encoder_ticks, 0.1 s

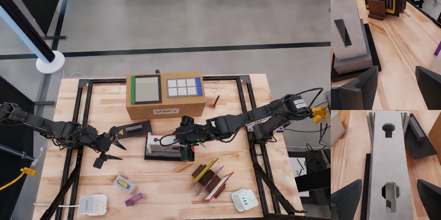R joints 10 88 60 -18 11 10, -44 -36 162, 5 72 -69, 100 -7 0, 61. L joints -16 39 13 -3 4 2, -84 202 125, -30 -82 -48, -94 34 1, 41. Camera -291 9 1034, 41 -1 -91, -3 -100 -1
2162,3045,2734,1849,2169,2166,61,1864,2495,2197,2014,2097,2070,41

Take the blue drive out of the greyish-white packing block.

2162,3045,2734,1849,2169,2166,62,1839,2493,2190,2020,2105,2070,40
